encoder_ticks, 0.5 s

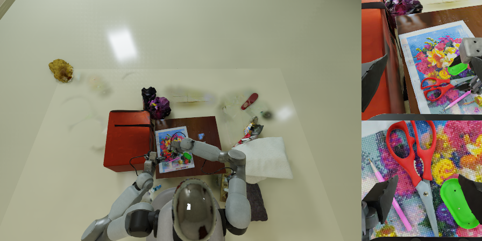R joints 1 73 -62 75 39 -42 -26, 451 115 46, 4 43 -90, 99 -13 -2, 69. L joints 82 -40 -19 -137 -59 32 -39, 413 209 244, 80 -12 -59, -16 -99 0, 92. Camera 67 44 1445, 44 -1 -90, -1 -100 1
2054,2875,1339,2906,2488,1567,1751,69,2987,1597,1837,485,1377,2412,1606,92

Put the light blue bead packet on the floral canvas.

2110,2798,1259,2975,2789,1567,2024,70,2987,1597,1837,485,1377,2412,1606,92
